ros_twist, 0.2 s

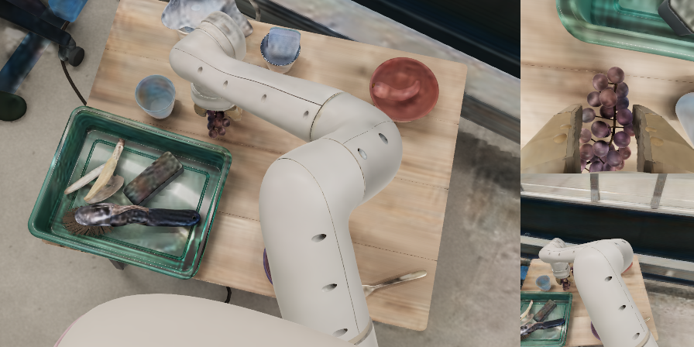R 643 197 58, 0 0 -100, -8 100 0, 56. Camera 146 10 1307, 30 6 -95, 20 -98 0

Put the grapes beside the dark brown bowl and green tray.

twist: {linear: {x: -0.007, y: -0.004, z: 0.111}, angular: {x: 0.00, y: 0.00, z: 0.00}}
gripper: {position: 0.016}
